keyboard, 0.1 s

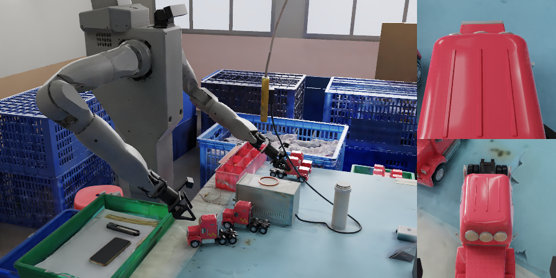R -66 825 1452, 73 67 12, 16 1 -99, 89. L 411 893 2033, 76 59 -27, -33 -1 -94, 61. Camera 962, 0 34 94, 100 0 0

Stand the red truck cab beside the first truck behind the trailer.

L> f2 x40
